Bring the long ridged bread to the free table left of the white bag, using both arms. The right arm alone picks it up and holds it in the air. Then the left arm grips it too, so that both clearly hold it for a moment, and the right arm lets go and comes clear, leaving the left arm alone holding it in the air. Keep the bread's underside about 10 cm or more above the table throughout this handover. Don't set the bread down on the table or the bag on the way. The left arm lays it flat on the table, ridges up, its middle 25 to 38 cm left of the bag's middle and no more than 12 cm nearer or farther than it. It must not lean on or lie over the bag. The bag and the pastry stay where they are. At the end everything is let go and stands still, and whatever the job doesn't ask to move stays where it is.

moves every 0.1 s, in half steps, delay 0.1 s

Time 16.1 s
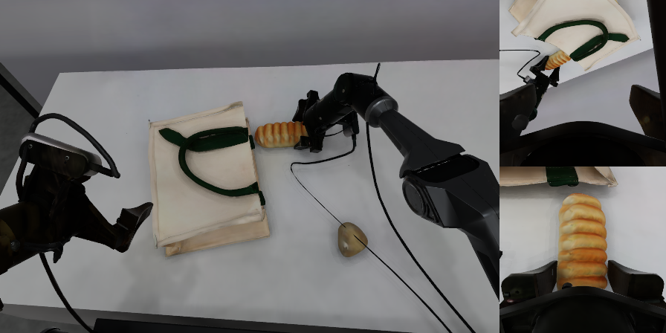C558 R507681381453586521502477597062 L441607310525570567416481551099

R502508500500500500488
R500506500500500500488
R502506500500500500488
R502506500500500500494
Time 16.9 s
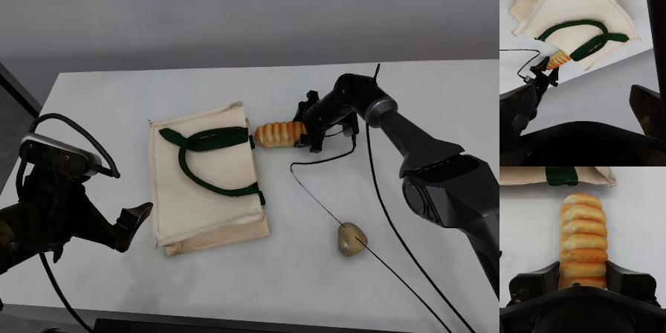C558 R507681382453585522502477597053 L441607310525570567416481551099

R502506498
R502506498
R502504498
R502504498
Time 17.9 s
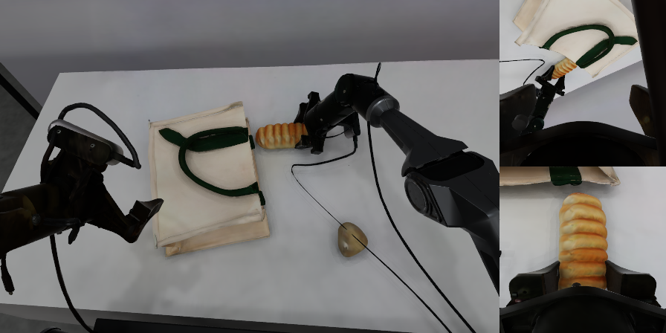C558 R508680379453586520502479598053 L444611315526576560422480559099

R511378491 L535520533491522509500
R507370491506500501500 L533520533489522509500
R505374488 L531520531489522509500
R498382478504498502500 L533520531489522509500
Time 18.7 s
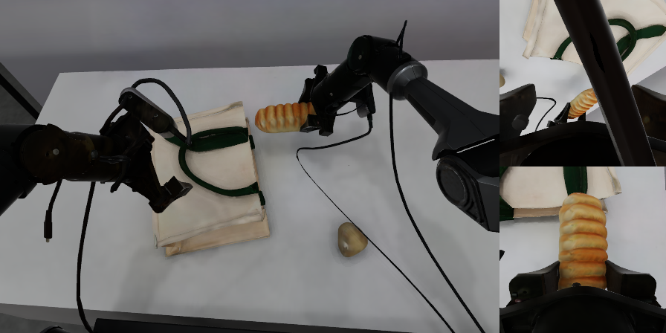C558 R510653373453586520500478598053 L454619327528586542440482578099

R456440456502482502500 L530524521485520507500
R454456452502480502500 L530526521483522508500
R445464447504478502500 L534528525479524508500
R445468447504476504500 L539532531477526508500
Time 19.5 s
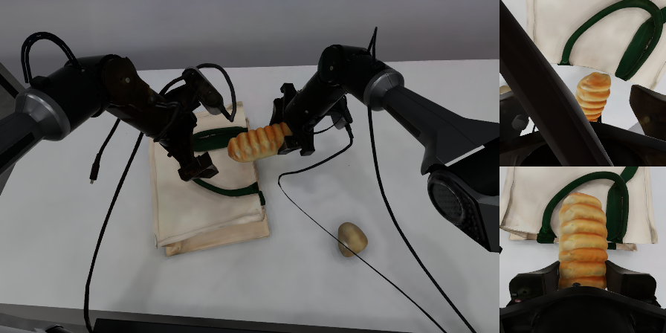C558 R496650356452587507478480596053 L464628340526595518460493591099

R476462482507492505500 L516510501488512501500
R476460484507492507500 L514510503488512501500
R474460484507492507500 L512510501488510501500
R475460486507494507500 L512508499490508501500
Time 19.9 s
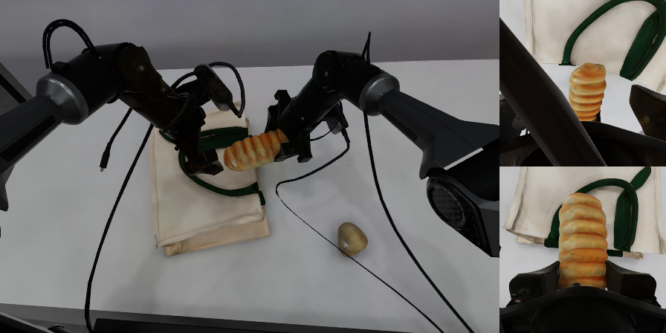C558 R494650353451587504474480594053 L467630342525596513465497594099

R477462488507494505500 L512506497490508501500
R477462488507494505500 L512506497490508501500
R477462490505494506500 L512506497492508501500
R481462494505496506500 L509504493494508501500
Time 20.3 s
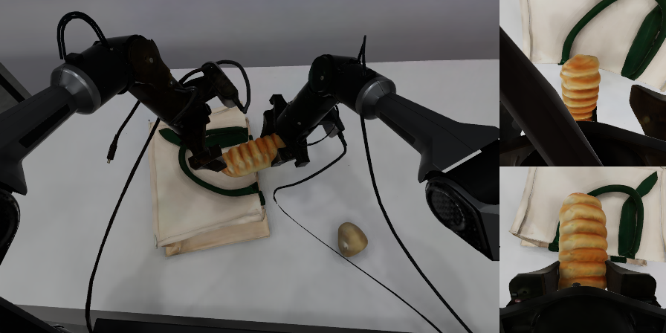C558 R492651350451587503470480593053 L468631344525596509467499594099

R486460497505498506500 L505500491494506501500
R488460499505500506500 L503498490496504498500
R488460499505500506500 L503498490
R488460499505500506500 L501500488
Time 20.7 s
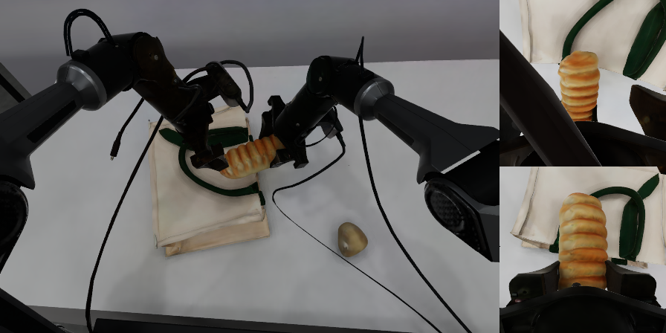C558 R491651350451587503470480593053 L469632345524597508469500595099

R488462499505500506500 L501500488
R488468499505500506500 L501500490
R492478499 L499500490
R496488500 L499500494
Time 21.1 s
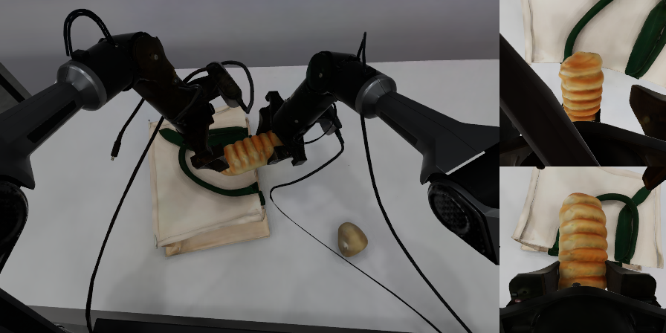C558 R490647350449586504470478593053 L469632344525597507470501595099

R498496502 L498498496
hold
hold
hold
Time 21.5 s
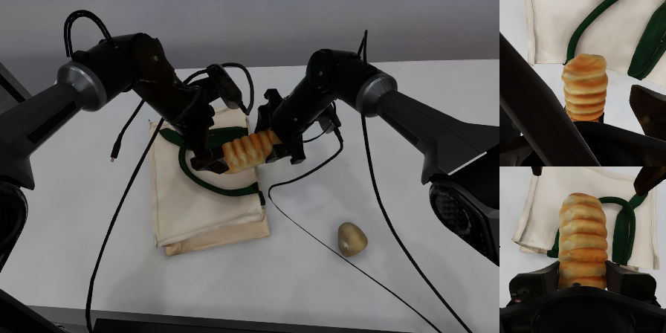C558 R490645350449586505470477593053 L469632343525597506470502595099

hold
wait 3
L510520505500498498500
L521540508502496496500
L525554510501494494500
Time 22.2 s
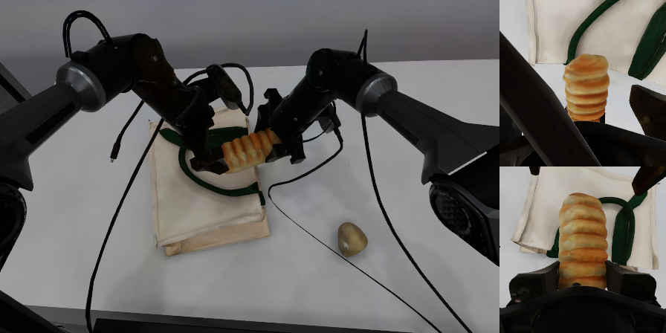C558 R490645350449586505470477592053 L470633343526596506469502595099

L527556514501494492500
L525550512501496494500
L519534510
L517528509502500498494
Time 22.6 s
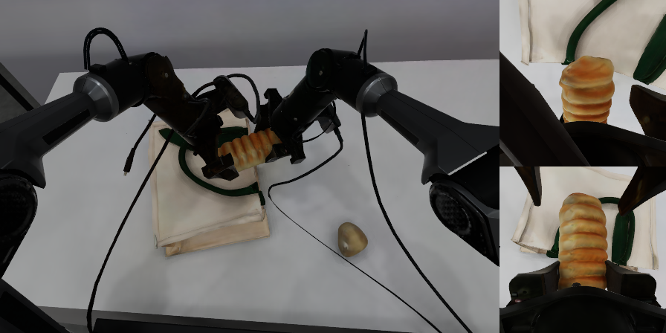C558 R490645350449586505470477592053 L472640344529596507467503594099

L515526507502500498494
L515528507502500500488
L515528507502500500488
L515528507500500500491
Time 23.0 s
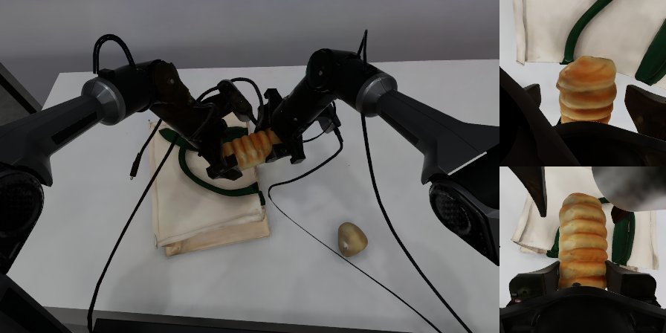C558 R490645350449586505470477593053 L474643344530595508466503594087

L512526505
L512526505
L510520505500502500488
L508516503502502500494
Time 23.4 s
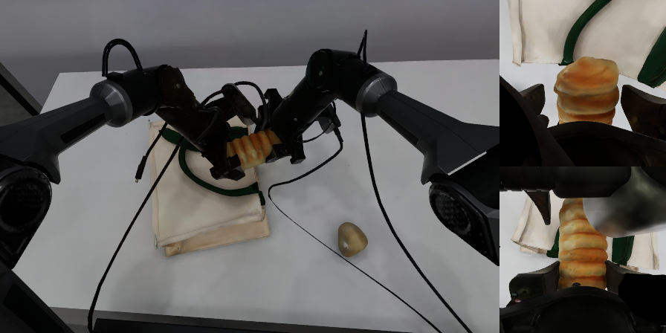C558 R490646350449586505470477593053 L475646345530595507466503594074

L506512503502500500488
L506510501500500500488
L506508501500500500488
L506508499500500500488
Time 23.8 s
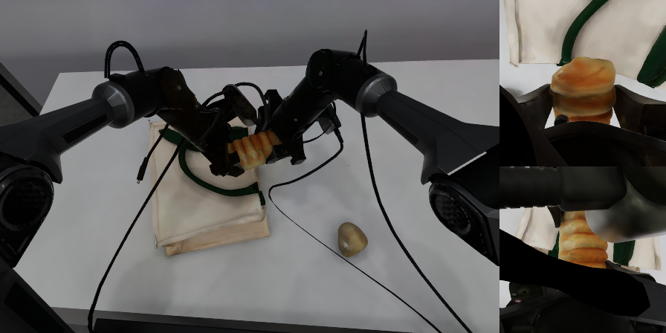C558 R490646350449586504470478593053 L475646345530595508466503594061

L506508499500500500488
L506506499500500500488
L506504499500500500494
R500496502 L504504500500502500494
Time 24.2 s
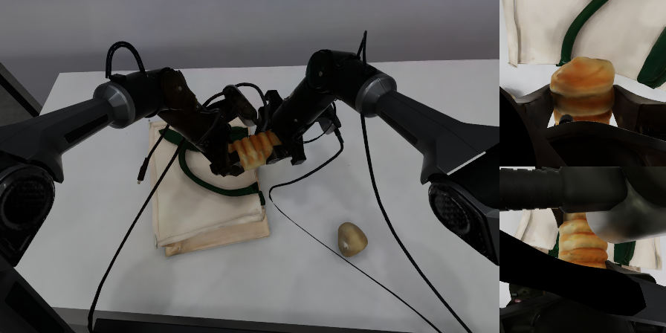C558 R490646350449586504469478593053 L475647345530595508466502594058

R498496502 L504502500500502500494
R498496500 L502502498498502500504
R498496500
R498494500
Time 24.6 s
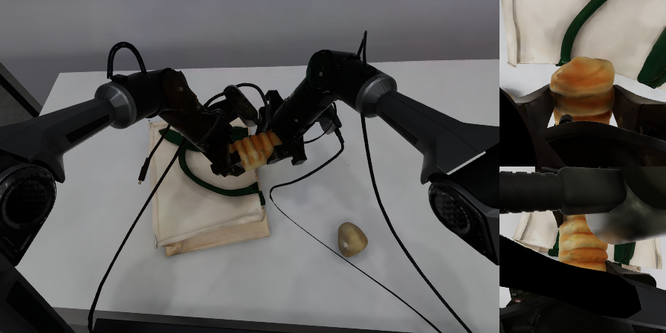C558 R490647350450586504469478593053 L475647345530595508466502594058

R498494502
R498494502
R498494502
R498494500
R498494500
R498494500
R498496500
R498496500
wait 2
R498498500500500500540
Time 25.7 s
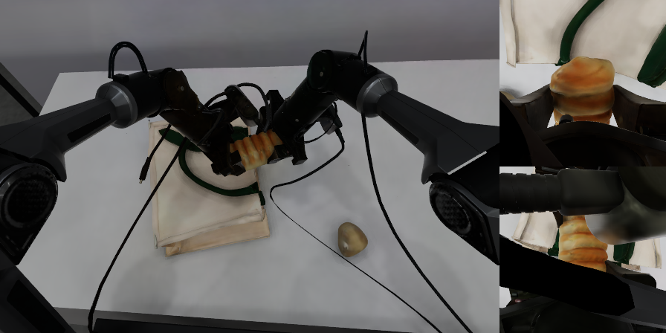C558 R491646350449586504470478593053 L476647346530595508467502594058

R498498500500500500540
R500502498500498500534
R506514495498496496514 L496498504
R507518493495496494500 L495498507
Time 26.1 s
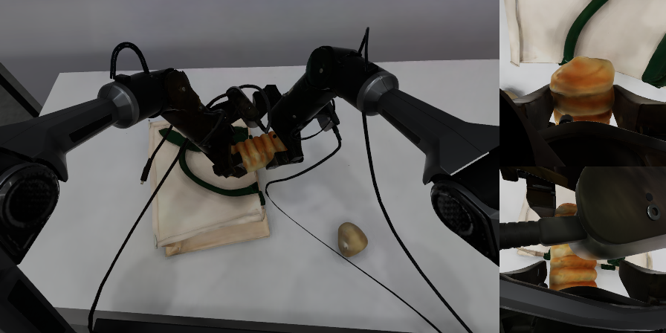C558 R489643351447585507472475593097 L476647345530595507467504594058

R507518493496496496500 L495498507
R507518493496498496500 L497498506
R508516495 L496498504
R526494498500498498500 L496498504
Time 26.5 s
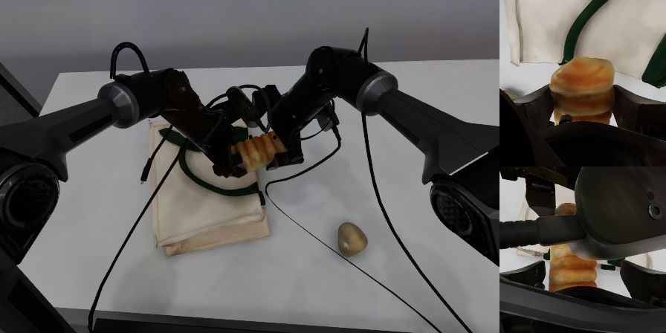C558 R489644351447585507472475593099 L476647345530595507467504594058

R544472500504498502500 L496498502
R557448505509500505500 L496498502
R559426511513500509500
R554418515513500511500 L470496505
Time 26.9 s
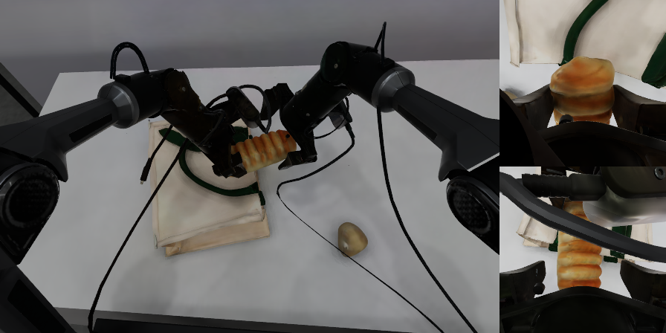C558 R497640351447584508471473592099 L476647345530595507467504594058

R552418515511500511500 L442492507
R552428515509500511500 L422490507
R552436515509500509500 L416490501500498500500
R533456509507500507500 L420490499
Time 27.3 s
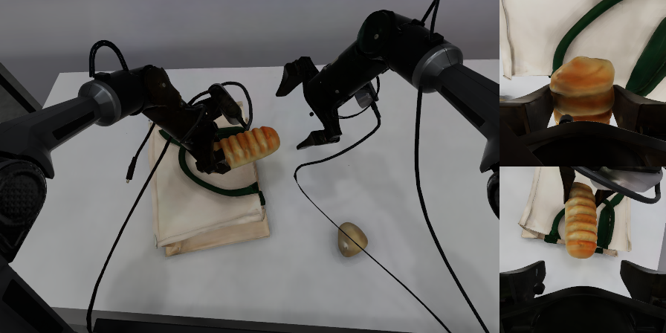C558 R504630354443582512472467590099 L467647347529595508466502594058

R514472503505500506500 L422490499498496500500
R502484500 L422490499
R498488498 L422492499498496500500
R500488498 L420494499500496500500
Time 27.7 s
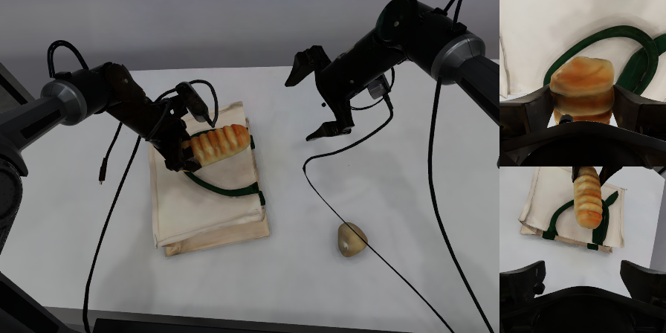C558 R508627355442580513472465590099 L451645349528596509464502593058

R500490498 L422494499500496498500
R500490498 L422494499498496498500
R500494500 L422496501498496498500
L424494503500496498500
